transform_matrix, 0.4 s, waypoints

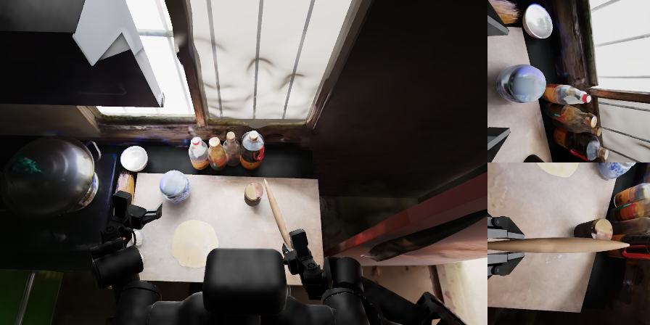R 218 -164 205, 55 18 -82, 33 -95 1, 18. L 361 332 260, 78 -23 -58, -26 -97 3, 107. Camera 77 7 1286, 39 0 -92, 2 -100 1
right matrix: 0.771 0.327 0.546 0.218 0.271 -0.945 0.183 -0.164 0.576 0.006 -0.817 0.205; gripper: 0.018
left matrix: 0.566 -0.261 0.782 0.361 -0.129 -0.965 -0.228 0.332 0.814 0.028 -0.580 0.260; gripper: 0.107

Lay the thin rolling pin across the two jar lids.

right matrix: 0.726 0.369 0.581 0.241 0.275 -0.929 0.246 -0.153 0.630 -0.019 -0.776 0.202; gripper: 0.000
